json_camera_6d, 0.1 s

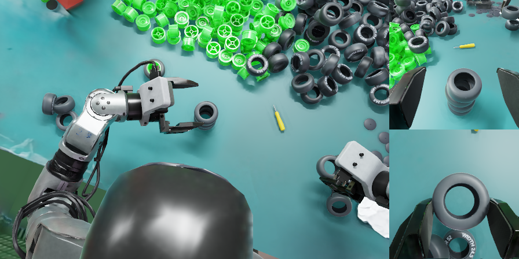R 273 80 644, -42 -14 90, 63 -76 18, 46. L 2 -47 615, 94 -6 33, 12 98 -18, 71. Camera 722, 0 -21 -98
{"right": {"position": [0.273, 0.080, 0.644], "rotation": [-0.655, -0.640, -0.402, 0.631, -0.756, 0.176], "gripper": 0.046}, "left": {"position": [0.002, -0.047, 0.615], "rotation": [0.315, -0.209, -0.926, 0.121, 0.976, -0.179], "gripper": 0.071}}

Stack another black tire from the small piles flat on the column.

{"right": {"position": [0.273, 0.075, 0.640], "rotation": [-0.654, -0.632, -0.416, 0.626, -0.760, 0.171], "gripper": 0.036}, "left": {"position": [0.001, -0.048, 0.612], "rotation": [0.303, -0.213, -0.929, 0.113, 0.976, -0.187], "gripper": 0.072}}
